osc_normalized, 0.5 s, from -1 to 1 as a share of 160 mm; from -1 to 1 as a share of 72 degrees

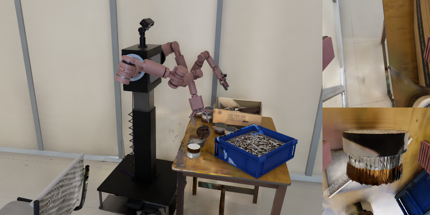R 447 -80 88, 35 -24 -91, 94 10 34, 81. L 551 442 199, 58 0 -82, -1 -100 0, 81. Base. Camera 744 -1853 856, -29 89 -34, 95 31 0

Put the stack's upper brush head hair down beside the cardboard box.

[0.069, -0.039, -0.167, -0.027, -0.021, -0.007, -0.99, 0.000, 0.000, 0.000, 0.000, 0.000, 0.000, -1.00, 0.000, 0.000, 0.000]
